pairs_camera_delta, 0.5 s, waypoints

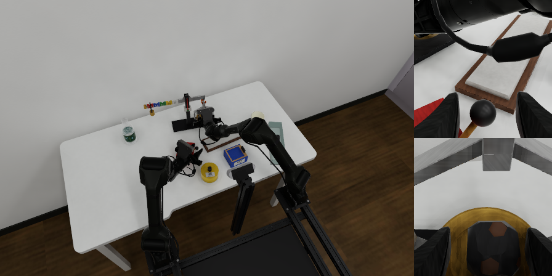R -15 -113 1474, -20 -42 88, 97 -17 14, 50. L -48 50 1321, 54 -47 70, 82 47 -32, 39. Camera 1181, 0 -58 -81

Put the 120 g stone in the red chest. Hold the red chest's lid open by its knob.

R: position x=+0 y=-1 z=+1 rotation rx=+0.0 ry=+0.1 rz=-0.7 grip=-28 | L: position x=-2 y=-4 z=+2 rotation rx=-0.7 ry=-0.6 rz=-0.6 grip=-26
